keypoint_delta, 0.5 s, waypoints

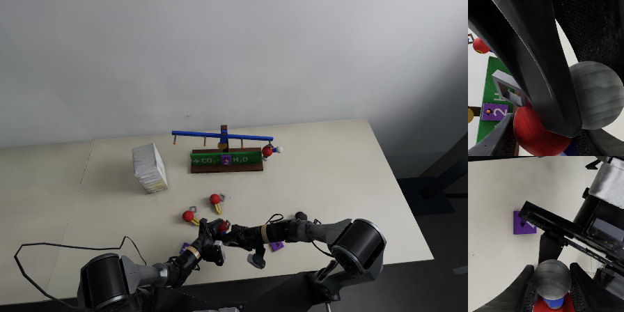R -47 852 233, -89 45 -2, -45 -89 12, 29. L -73 865 283, 55 39 73, 11 84 -53, 45. Camera 983, -2 83 56, 100 3 0

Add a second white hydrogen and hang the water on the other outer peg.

R501501523492480529517532523 L510498486514461508527537460
